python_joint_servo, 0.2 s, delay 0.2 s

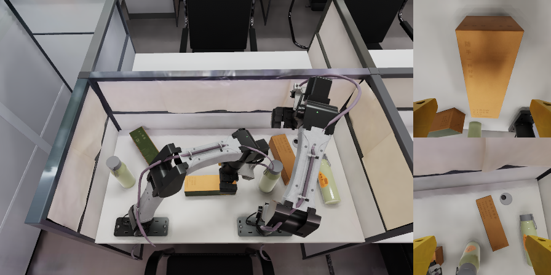R joints -18 74 96 -80 -5 -10, 270 -301 325, 53 -8 -84, -10 -99 2, 94. L joints -66 120 104 -89 -6 21, 163 -76 117, 1 27 -96, -100 -5 -2, 94. Camera -190 -33 992, 51 2 -86, 0 -100 -2
right.servo_j([-0.313, 1.286, 1.673, -1.396, -0.085, -0.182])
right.gripper.move(0.094)
left.servo_j([-1.147, 2.087, 1.821, -1.548, -0.113, 0.368])
left.gripper.move(0.094)

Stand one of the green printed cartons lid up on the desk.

right.servo_j([-0.321, 1.276, 1.675, -1.392, -0.092, -0.184])
left.servo_j([-1.148, 2.089, 1.762, -1.490, -0.097, 0.392])
